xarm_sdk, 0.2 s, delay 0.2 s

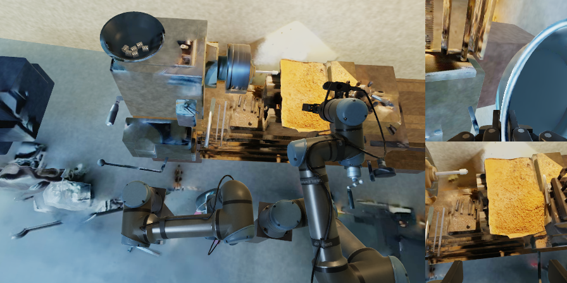R 371 -367 1294, 51 1 -86, 0 -100 -1, 88. L 127 12 566, 72 46 -52, -44 -28 -85, 10. Camera -218 -43 2305, 37 5 -93, 14 -99 0
right.set_servo_cartesian([370.8, -367.1, 1293.6, -179.2, -30.5, -0.4])
right.set_gripper_position(850)
left.set_servo_cartesian([126.8, 11.9, 565.6, -121.4, 0.1, -57.7])
left.set_gripper_position(93)

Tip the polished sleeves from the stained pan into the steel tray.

left.set_servo_cartesian([181.9, 19.8, 648.8, -145.5, 0.2, -68.2])
left.set_gripper_position(0)
